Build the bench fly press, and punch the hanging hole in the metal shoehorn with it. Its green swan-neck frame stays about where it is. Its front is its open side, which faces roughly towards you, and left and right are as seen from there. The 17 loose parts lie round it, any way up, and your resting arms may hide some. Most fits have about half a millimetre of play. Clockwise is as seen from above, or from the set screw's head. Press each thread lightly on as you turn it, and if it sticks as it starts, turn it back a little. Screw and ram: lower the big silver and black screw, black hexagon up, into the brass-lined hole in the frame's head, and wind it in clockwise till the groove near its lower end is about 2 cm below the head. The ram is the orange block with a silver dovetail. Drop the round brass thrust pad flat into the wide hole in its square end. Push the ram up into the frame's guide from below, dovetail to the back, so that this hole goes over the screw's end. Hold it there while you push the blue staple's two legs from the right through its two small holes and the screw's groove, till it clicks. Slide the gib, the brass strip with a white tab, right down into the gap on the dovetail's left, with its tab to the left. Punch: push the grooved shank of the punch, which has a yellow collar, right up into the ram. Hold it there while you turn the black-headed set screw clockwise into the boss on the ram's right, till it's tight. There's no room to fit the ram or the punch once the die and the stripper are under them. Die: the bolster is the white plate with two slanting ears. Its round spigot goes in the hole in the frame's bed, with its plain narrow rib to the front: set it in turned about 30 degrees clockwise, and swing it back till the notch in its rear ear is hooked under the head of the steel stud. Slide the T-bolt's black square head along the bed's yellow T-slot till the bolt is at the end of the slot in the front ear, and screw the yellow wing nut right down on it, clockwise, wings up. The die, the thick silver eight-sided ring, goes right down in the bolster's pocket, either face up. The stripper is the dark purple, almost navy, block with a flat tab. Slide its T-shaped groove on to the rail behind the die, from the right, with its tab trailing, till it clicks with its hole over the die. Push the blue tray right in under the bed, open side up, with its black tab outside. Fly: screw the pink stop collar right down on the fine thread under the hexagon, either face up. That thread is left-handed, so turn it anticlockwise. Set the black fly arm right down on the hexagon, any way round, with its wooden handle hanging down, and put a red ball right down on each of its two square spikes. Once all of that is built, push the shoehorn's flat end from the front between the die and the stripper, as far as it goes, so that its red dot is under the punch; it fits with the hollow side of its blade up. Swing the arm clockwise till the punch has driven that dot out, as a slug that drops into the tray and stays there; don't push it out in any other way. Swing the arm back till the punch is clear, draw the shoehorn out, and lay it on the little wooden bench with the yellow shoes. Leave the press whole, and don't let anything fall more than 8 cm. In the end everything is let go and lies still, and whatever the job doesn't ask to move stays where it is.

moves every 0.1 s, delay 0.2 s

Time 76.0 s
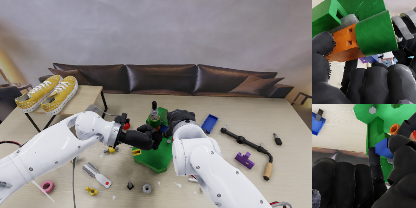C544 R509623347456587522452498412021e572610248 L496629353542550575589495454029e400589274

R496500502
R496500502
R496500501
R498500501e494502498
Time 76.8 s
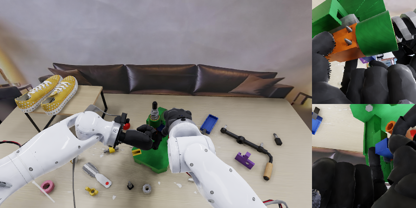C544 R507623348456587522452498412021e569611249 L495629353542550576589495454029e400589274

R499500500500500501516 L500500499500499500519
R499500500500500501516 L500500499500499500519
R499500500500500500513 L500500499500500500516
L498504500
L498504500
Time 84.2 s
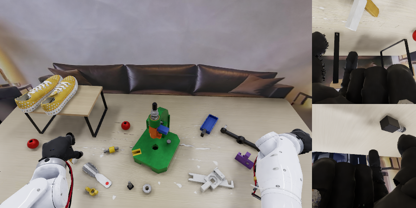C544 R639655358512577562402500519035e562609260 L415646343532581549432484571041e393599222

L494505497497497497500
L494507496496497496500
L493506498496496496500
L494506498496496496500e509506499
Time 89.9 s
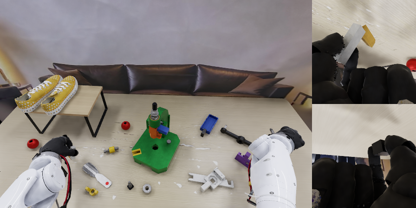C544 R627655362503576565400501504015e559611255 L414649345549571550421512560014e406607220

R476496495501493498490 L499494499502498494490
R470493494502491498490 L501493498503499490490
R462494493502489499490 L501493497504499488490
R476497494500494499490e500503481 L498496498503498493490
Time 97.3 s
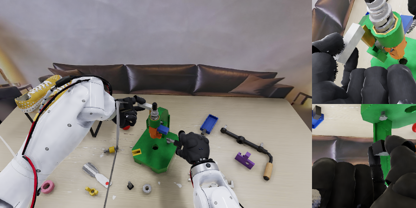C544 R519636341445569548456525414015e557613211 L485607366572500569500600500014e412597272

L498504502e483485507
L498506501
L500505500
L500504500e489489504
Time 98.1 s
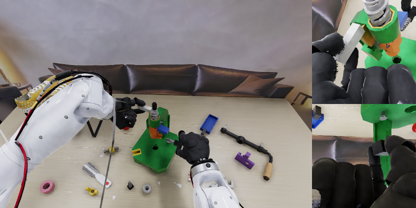C544 R519636341445569548456525414015e557613211 L484611367576503565500600494014e404590276

L499504500e492491503
L500506500e491490503
L499507500
L499507500
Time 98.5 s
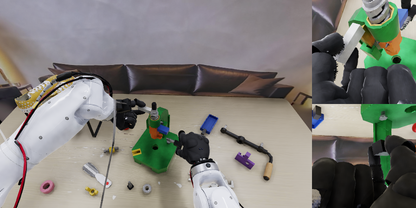C544 R519636341445569548456525414015e557613211 L484612367575503566501600494014e403588277

L499507500
L499509500
L499508500e496496501
L500508500e496495502
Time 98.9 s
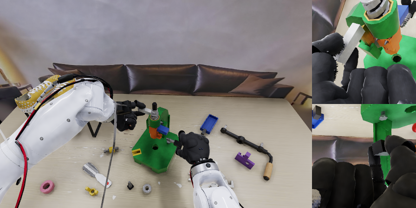C544 R519636341445569548456525414015e557613211 L484614367576503565500600495014e402587277

L499508500
L499507500
L499507500
L499509500
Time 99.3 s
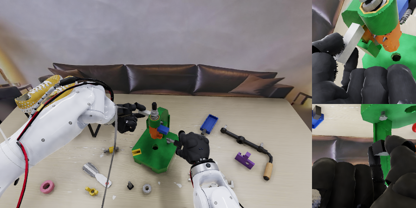C544 R519636341445569548456525414015e557613211 L484617367576503565500600495014e401586277

L500509500
L500509500
L500510499
L500508499e498497501
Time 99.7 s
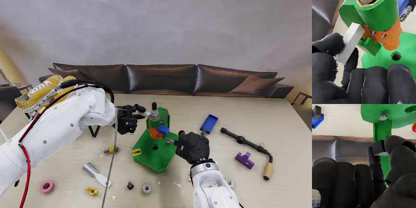C544 R519636341445569548456525414015e557613211 L484619367576503565500600495014e401587277

L500508499e497496501
L500506499
L500506499
L499504499
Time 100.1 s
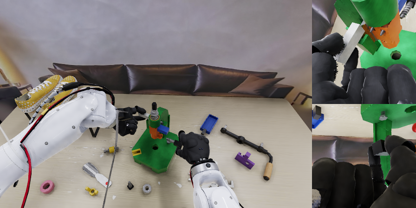C544 R519636341445569548456525414015e557613211 L484621367575503566500600495014e401586277

L499504499
L500503499
L500503499
L499503499
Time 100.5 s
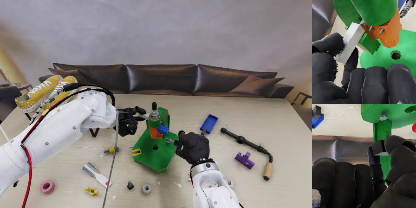C544 R519636341445569548456525414015e557613211 L484622367576503566500600495014e401586277

L499503499
L500503499
L500503499
L500503499
L499503499
L499503499
L500503499
L500503499
L499503499
L499503499
L500503499
L500503499
L500503499
L499503499
L499503499
L500503499
L500503499
L499502499
L499502499
L500502499
L500502499499500500519
L500502499499500500519
L499502499500500500512
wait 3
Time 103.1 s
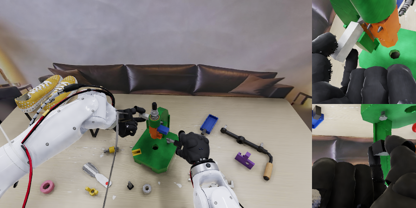C544 R519636341445569548456525414015e557613211 L484623367575504565500600494026e400586276

hold
L491499493
L481499485
L473507485502503505500
L471513488505508509500
L482511493503505506500
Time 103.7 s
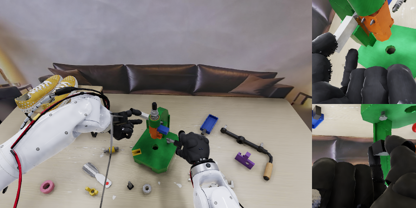C544 R519636341445569548456525414015e557613211 L479623363576504565499600495026e396586273

L483514496503506508500
L480519497507510512500
L473523498507511513506
L474524497506511513506e488485499
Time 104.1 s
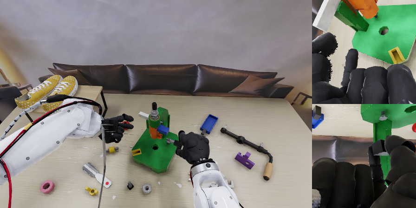C544 R519636341445569548456525414015e557613211 L472627361581508558489599502026e391583270

L475522498507510514505e489484501
L476520499508511514500
L479519498507511513500
L479518498507510514500
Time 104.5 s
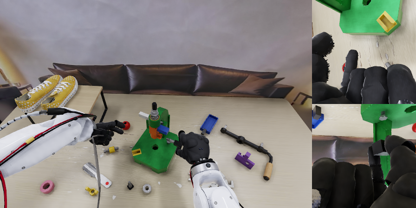C544 R519636341445569548456525414015e557613211 L461638360587520544469593519032e386578269

L481516498507511514505
L482515498507511513505
L483515498507510513505
L484515498507511513500
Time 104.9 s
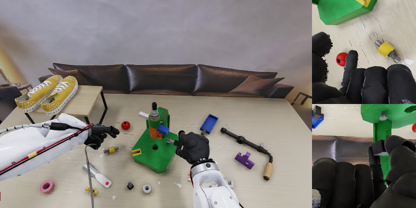C544 R519636341445569548456525414015e557613211 L453645359588534532456582535035e384575268

L486512498507511513500
L487511498508510514500
L490509498508511514500
L492508497507512513500
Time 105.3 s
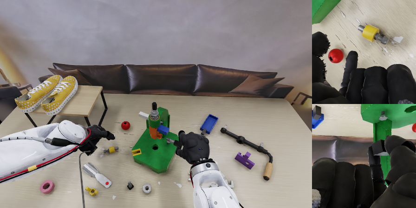C544 R519636341445569548456525414015e557613211 L447650358586546524449570550038e383573268

L493507497507511513505
L494507497507511513505
L496505497507511513500
L496504498508511513500
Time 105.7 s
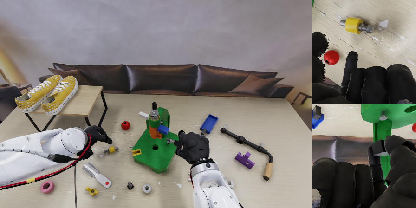C544 R519636341445569548456525414015e557613211 L443654357577562516446550568041e383571269

L498502498508511513500
L499502497507511513500
L501500497508511513500
L503499497508511513500
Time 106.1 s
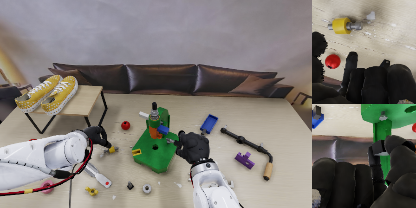C544 R519636341445569548456525414015e557613211 L442655356566574511450531581042e382570270

L505499497507511513500
L506498498507512513500
L507497497508512513500
L506498497508511513500
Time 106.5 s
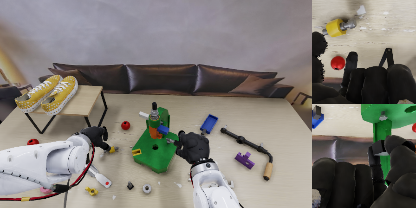C544 R519636341445569548456525414015e557613211 L442655355551585511460512591042e383568271

L505499498504507508500
L503499500
L502498501
L502499501
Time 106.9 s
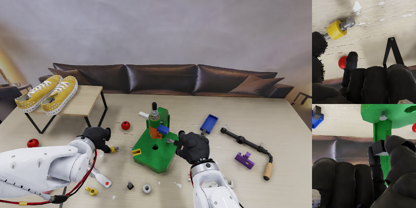C544 R519636341445569548456525414015e557613211 L443655354540591512471500596042e384567273

L502499501
L502499501
L502499501
L502499501
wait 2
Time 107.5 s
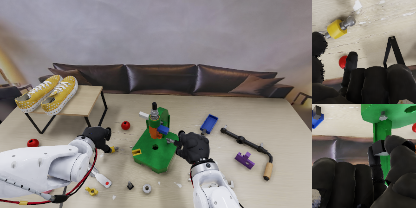C544 R519636341445569548456525414015e557613211 L444655354540591512471500596042e384567273

hold
L502510501
L504518502500499499500
L505521501
L503512501
L502509501
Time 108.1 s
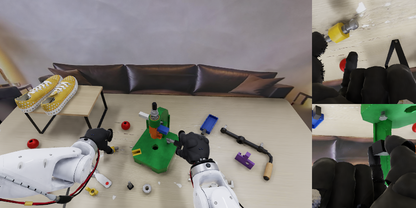C544 R519636341445569548456525414015e557613211 L445659354541591513471500596042e386569274

L502509502
L502510501
L501508501
L501507501500500500496
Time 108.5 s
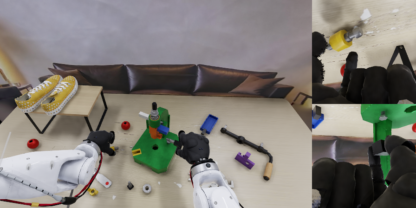C544 R519636341445569548456525414015e557613211 L446663355541590513470500596042e388572275

L502507500
L502507500
L501507500
L500504501
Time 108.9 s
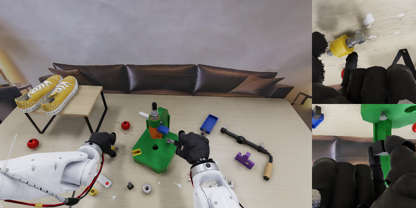C544 R519636341445569548456525414015e557613211 L447666355540591513471500596041e390574276

hold
L500500501500499499460
L500500500500499499460
L499501500500500500479
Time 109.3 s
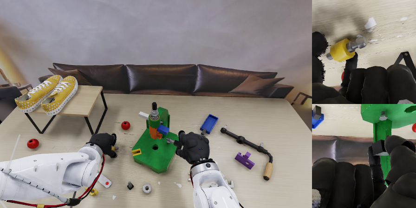C544 R519636341445569548456525414015e557613211 L447667355540591512471500596041e390575276

L499501500500500500479
L499501500500500500479
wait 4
L500486499
L500471499
L505467502506506504490
L510472501510511508490
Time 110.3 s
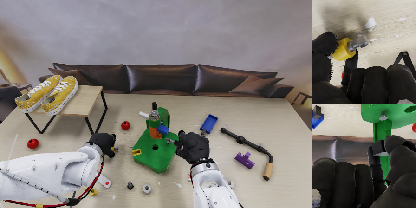C544 R519636341445569548456525414015e557613211 L447664354541591512470501595024e389573276

L513484497509512509490
L512489498510513510490
L513491498510513510490
L514492497510513510490
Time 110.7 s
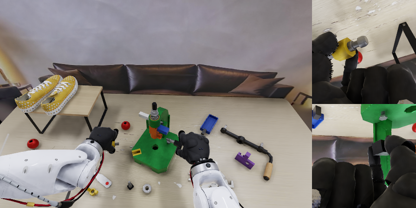C544 R519636341445569548456525414015e557613211 L450656355534593517482488598024e387568277

L514492498510513510490e502499503
L514492497510513510490e502500502
L512494497510512509490
L513494497510513509490
